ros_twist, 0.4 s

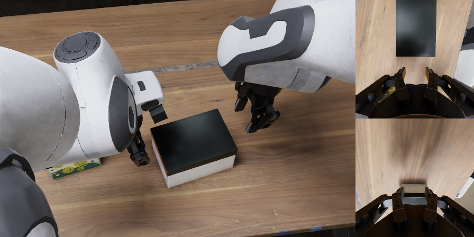R 519 -178 111, -4 20 -98, -98 -20 0, 51. L 474 57 112, 4 -20 -98, -98 -21 0, 51. Camera 15 45 879, 56 -8 -83, -14 -99 0

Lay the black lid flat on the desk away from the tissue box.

right_twist: {linear: {x: -0.011, y: 0.033, z: -0.063}, angular: {x: 0.00, y: 0.02, z: -0.02}}
right_gripper: {position: 0.051}
left_twist: {linear: {x: 0.005, y: -0.028, z: -0.063}, angular: {x: 0.00, y: 0.00, z: 0.00}}
left_gripper: {position: 0.051}
